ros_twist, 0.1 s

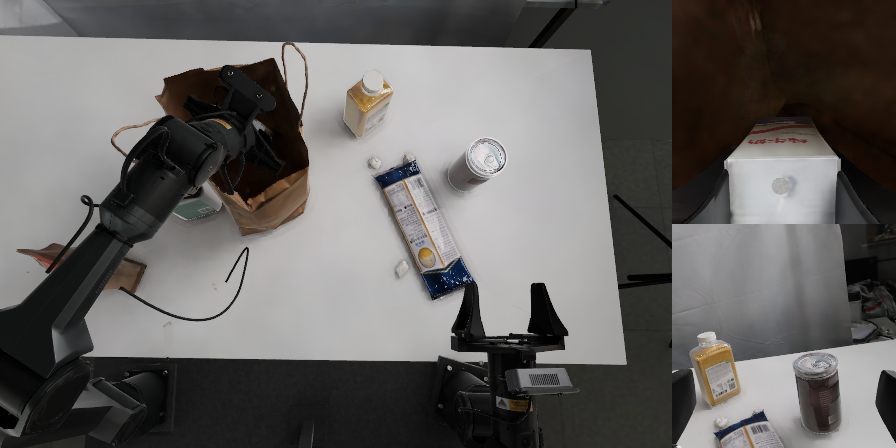R 190 -296 222, 100 0 0, 0 -99 -16, 100. L 448 87 181, 51 -14 -85, -55 -81 -20, 38. Camera 194 -42 747, 17 -2 -99, 1 -100 2

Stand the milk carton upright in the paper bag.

right_twist: {linear: {x: 0.000, y: 0.000, z: 0.000}, angular: {x: 0.00, y: 0.00, z: 0.00}}
right_gripper: {position: 0.100}
left_twist: {linear: {x: -0.028, y: 0.009, z: -0.097}, angular: {x: 0.12, y: 0.35, z: 0.05}}
left_gripper: {position: 0.000}
